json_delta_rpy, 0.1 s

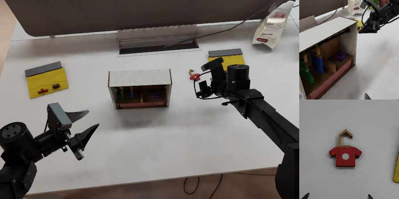R 610 -244 67, 73 25 -64, 33 -94 1, 48. L 421 159 198, 56 -81 -18, -82 -57 0, 50. Camera 155 7 756, 50 -3 -87, -8 -100 0

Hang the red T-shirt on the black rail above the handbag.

{"right": {"position": {"x": 2.1, "y": -0.9, "z": -0.1}, "rotation": {"roll": 0.2, "pitch": 0.0, "yaw": 0.2}, "grip": 0.56}, "left": {"grip": 0.58}}
